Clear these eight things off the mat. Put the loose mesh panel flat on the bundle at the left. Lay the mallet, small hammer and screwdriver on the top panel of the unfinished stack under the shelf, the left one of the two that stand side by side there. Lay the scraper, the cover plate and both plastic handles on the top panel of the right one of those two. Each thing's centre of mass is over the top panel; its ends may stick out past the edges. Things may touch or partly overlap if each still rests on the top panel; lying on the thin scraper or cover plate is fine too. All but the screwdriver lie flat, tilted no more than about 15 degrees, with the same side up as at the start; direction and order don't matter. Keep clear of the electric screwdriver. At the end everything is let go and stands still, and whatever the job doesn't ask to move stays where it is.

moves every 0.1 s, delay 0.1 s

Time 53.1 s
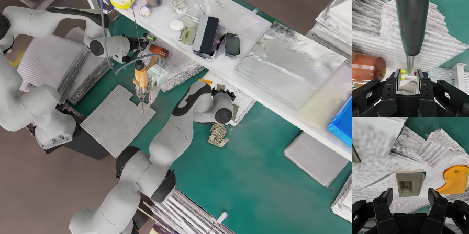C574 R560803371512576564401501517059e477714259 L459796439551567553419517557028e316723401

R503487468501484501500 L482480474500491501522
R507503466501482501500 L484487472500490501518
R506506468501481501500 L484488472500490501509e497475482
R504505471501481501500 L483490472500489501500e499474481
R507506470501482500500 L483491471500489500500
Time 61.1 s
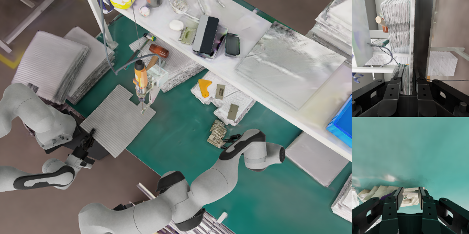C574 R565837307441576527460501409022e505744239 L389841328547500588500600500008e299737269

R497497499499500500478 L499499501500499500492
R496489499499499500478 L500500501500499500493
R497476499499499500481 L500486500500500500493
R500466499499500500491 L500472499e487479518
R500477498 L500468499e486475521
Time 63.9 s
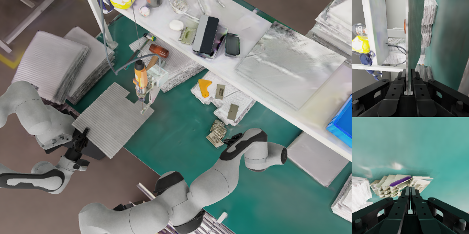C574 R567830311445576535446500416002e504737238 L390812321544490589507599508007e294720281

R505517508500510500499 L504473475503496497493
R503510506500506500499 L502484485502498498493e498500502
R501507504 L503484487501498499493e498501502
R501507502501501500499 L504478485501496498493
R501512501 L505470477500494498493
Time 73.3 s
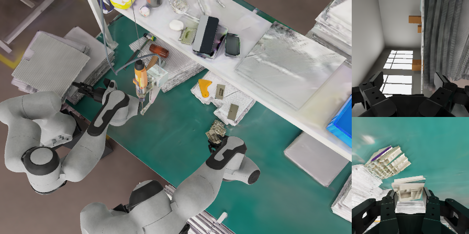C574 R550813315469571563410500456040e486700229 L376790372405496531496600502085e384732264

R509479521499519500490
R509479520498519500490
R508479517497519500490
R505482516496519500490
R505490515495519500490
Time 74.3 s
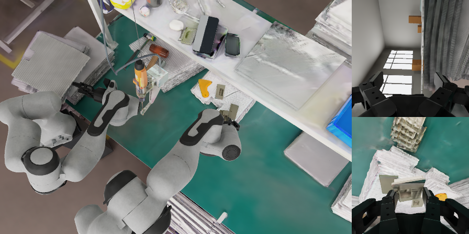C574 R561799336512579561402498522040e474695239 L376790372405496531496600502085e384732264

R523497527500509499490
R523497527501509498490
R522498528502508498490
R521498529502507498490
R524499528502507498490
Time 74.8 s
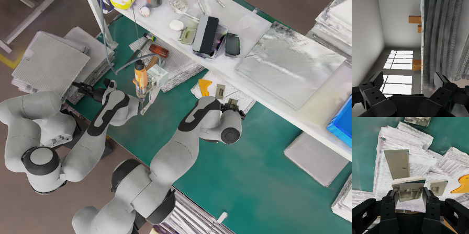C574 R572798351523576560407500536040e477705249 L376790372405496531496600502085e384732264

R524500527502507498490
R521505528502506498490
R520506526502505497490
R514504517501503498490
R510507511501503499490
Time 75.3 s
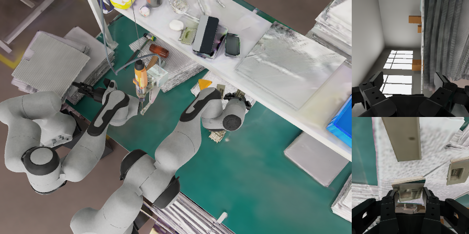C574 R582800363532573560411501545040e480717258 L376790372405496531496600502085e384732264

R508508509
R509511510501502499490
R507510510
R505504506501501498490
R503503504
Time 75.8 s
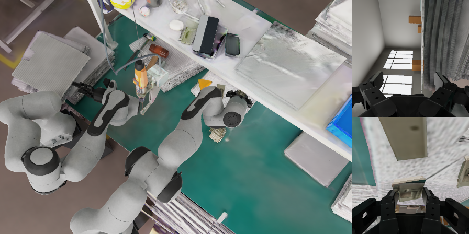C574 R585804367534572561412501548040e482724262 L376790372405496531496600502085e384732264

R501505502
R500508502
R501507502
R501505503
R501503502
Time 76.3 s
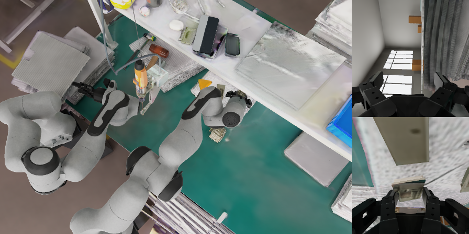C574 R586807368534572560412501548040e482727262 L376790372405496531496600502085e384732264

hold
R500499501500501500520
R500499501500501500520
R500499501500500499520
R500499500500500500513
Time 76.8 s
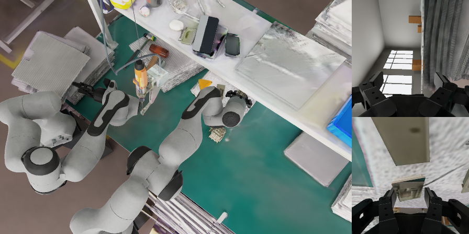C574 R586807368535572560413502548056e482727263 L376790372405496531496600502085e384732264

hold
hold
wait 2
R497490495
R493481489
R487474481
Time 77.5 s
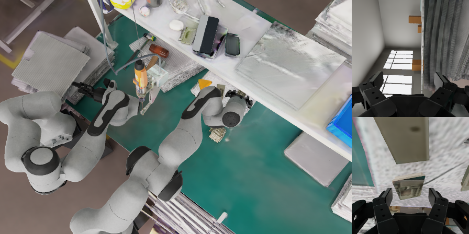C574 R585803366535572560413501549061e481723261 L376790372405496531496600502085e384732264

R483476476499500499500
R483482477
R484486480
R488489484500501500524
R490491484500501499524
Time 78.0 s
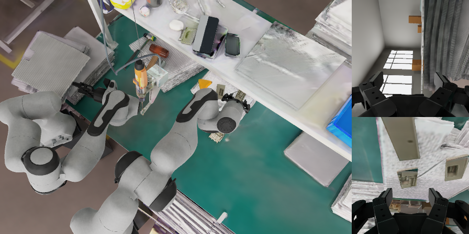C574 R578793356536572559413502550064e476709255 L376790372405496531496600502085e384732264

R493496492500500499521
R496499498500500500512
hold
hold
hold
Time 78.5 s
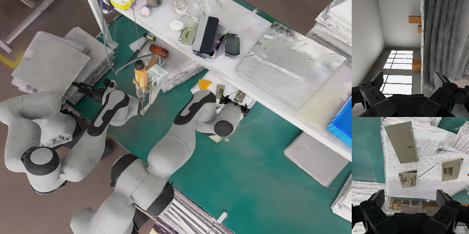C574 R576792354536572559413503550085e475705252 L376790372405496531496600502085e384732264

hold
hold
hold
hold
hold
hold
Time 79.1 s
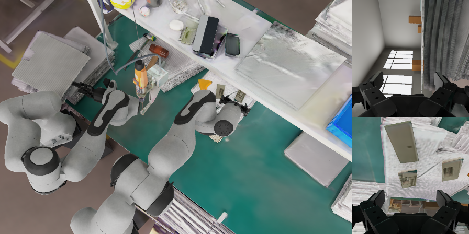C574 R576792354536572559413503550085e475705252 L376790372405496531496600502085e384732264

hold
hold
hold
hold
hold
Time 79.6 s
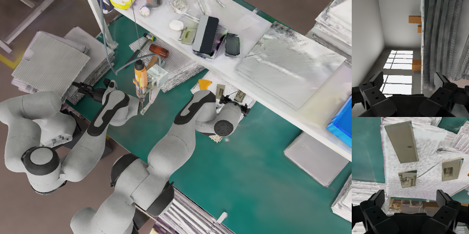C574 R576792354536572559413503550085e475705253 L376790372405496531496600502085e384732264

hold
hold
hold
hold
hold
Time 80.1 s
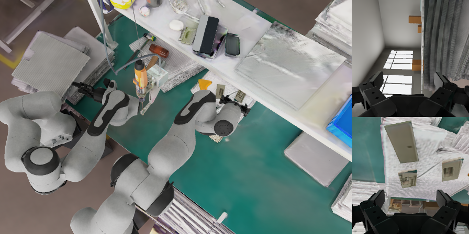C574 R576792354536572559413503550085e475705253 L376790372405496531496600502085e384732264

done
